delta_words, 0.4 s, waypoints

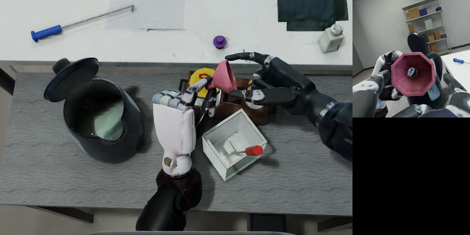R 44 689 297, -99 -13 -4, -7 27 96, 73, tips -1 87 171, -5 175 179, -10 98 117, -31 99 119, -48 100 120. L 4 698 290, 56 0 83, -27 -95 19, 19, tips -7 113 157, -7 159 166, 8 110 110, 33 113 109, 41 115 111. Camera 849, -8 95 31, 100 8 0

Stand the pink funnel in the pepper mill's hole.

R left 5 near 1 tipaway 0 open 6t500501500 L tipaway 0 close 19t500500500i500500500m500500500
